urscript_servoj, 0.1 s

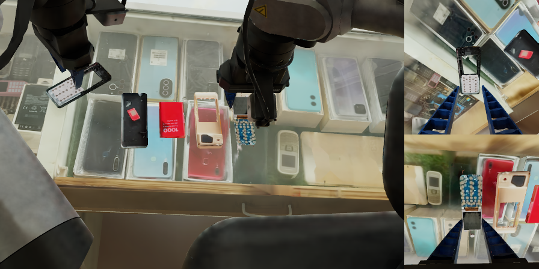R joints -105 -27 97 -64 72 -71 -32, 437 0 16, 0 0 -100, 0 100 0, 36. L joints -97 61 -100 -60 -64 -74 -53, 472 316 46, -1 -1 -100, -80 -60 1, 42. Camera -14 188 690, 49 -14 -86, -7 -99 12
servoj([-1.8267, -0.4768, 1.6908, -1.1226, 1.2605, -1.2444, -0.5616]) # right
rq_move(165) # right
servoj([-1.6959, 1.0598, -1.7501, -1.0530, -1.1255, -1.2941, -0.9236]) # left
rq_move(149) # left

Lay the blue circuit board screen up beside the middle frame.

servoj([-1.8246, -0.4750, 1.6912, -1.1205, 1.2613, -1.2435, -0.5630]) # right
rq_move(193) # right
servoj([-1.6967, 1.0673, -1.7562, -1.0756, -1.1400, -1.2789, -0.9325]) # left
